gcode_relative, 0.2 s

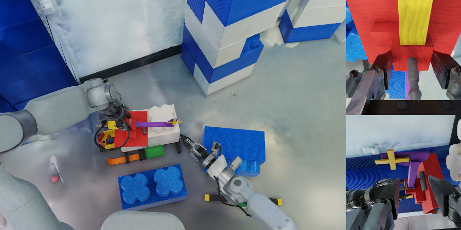R 454 -87 408, 66 76 -2, -2 0 -100, 39. L 498 122 421, 5 -26 -96, 100 9 2, 44. Camera 52 -42 1570, 40 0 -92, 4 -100 2

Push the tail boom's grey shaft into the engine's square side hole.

T1 G91 G1 X-0.1 Y-0.4 Z-0.3 A0.0 B0.0 C0.0 S40.2
T2 G91 G1 X-10.9 Y26.5 Z-7.5 A1.2 B1.8 C1.6 S30.1
